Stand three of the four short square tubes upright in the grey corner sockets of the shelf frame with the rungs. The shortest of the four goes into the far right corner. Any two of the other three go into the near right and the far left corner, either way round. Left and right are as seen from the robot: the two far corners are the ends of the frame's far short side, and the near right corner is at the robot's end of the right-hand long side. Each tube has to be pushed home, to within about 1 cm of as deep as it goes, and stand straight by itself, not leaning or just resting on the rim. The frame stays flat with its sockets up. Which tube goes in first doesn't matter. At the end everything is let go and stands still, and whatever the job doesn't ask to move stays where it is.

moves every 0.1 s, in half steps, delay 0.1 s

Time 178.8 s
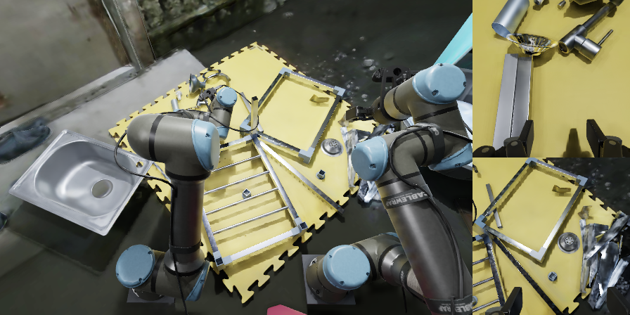C558 R594658380500588548600500500087 L464754461468586541578499563059

L474502495504500502508
L466504493505500502508
L466504493
L464504493504498502500
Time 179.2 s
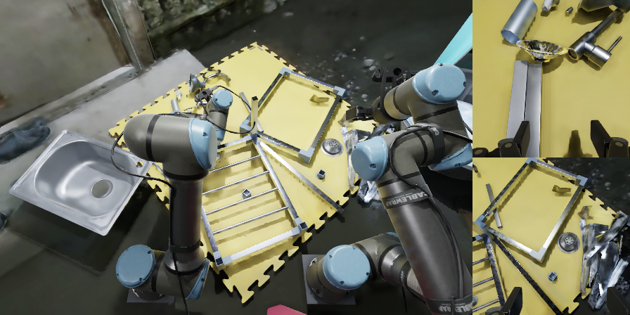C558 R594658380500588548600500500087 L459754461467584543578498563067

L468502492
L470502493504500502508
L468502492504500502508
L466504493505500502508
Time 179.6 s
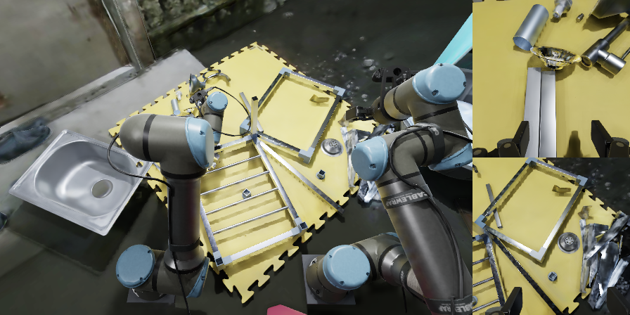C558 R594658380500588548600500500087 L453754460466583545578497563075

L466504493
L466504493504500502500
L466504492504500500500
L466504492
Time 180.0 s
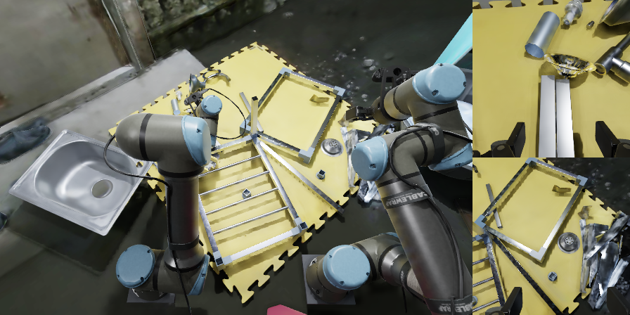C558 R594658380500588548600500500087 L447754459466581548578496563075

L466504493504500500500
L466502493504500502500
L466504493505500502500
L466504492
